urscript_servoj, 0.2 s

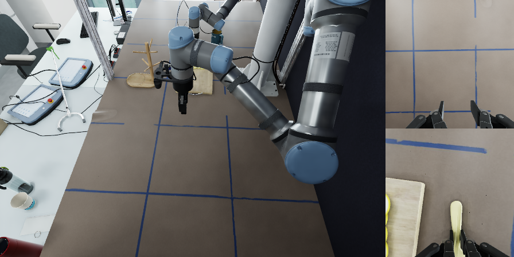R joints 35 -72 99 -79 112 58, 420 -278 21, 0 0 -100, 10 -100 0, 17. L joints -76 -95 -129 -61 -134 -20, 436 547 344, 0 0 -100, -2 -100 0, 55. Camera 379 1117 999, 2 -58 -82, -100 -4 0
servoj([0.6068, -1.2579, 1.7351, -1.3791, 1.9591, 1.0175]) # right
rq_move(205) # right
servoj([-1.3249, -1.6629, -2.2581, -1.0694, -2.3396, -0.3515]) # left
rq_move(94) # left

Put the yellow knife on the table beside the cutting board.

servoj([0.6011, -1.2556, 1.7226, -1.3675, 1.9548, 1.0222]) # right
rq_move(255) # right
rq_move(93) # left
